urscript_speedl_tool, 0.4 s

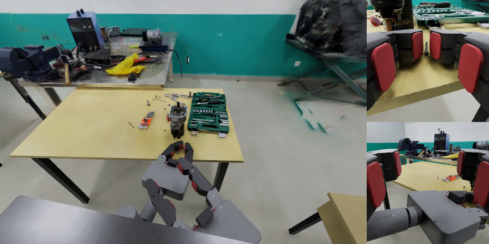R -56 475 260, -62 -3 78, 78 1 62, 106. L 4 659 528, 33 20 92, 94 5 -35, 13. Base. Head 11 43. Camera 681, 0 68 73, 100 1 0

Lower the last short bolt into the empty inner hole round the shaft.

speedl(in_tool([0.000, 0.000, 0.000, 0.00, 0.00, 0.00]), a=5) # right
rq_move(2) # right
speedl(in_tool([-0.005, 0.002, 0.000, 0.00, 0.00, 0.00]), a=5) # left
rq_move(255) # left
set_base([0.000, 0.000, 0.000])
set_head([0.00, 0.00])
